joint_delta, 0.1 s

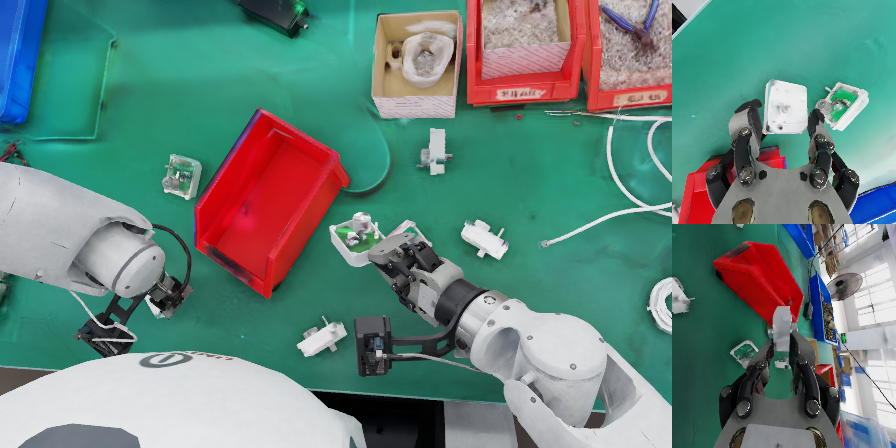R joints -127 -36 86 -136 -120 -17 -7, 259 -96 187, 52 77 -37, 65 -7 76, 21. L joints -24 -72 72 -119 138 -34 21, 217 286 50, -11 30 -95, 55 81 20, 61. Camera 151 -200 850, 21 24 -95, 5 -97 -23

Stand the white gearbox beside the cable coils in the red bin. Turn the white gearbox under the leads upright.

R626419410479560390645479 L491572506447491449401459
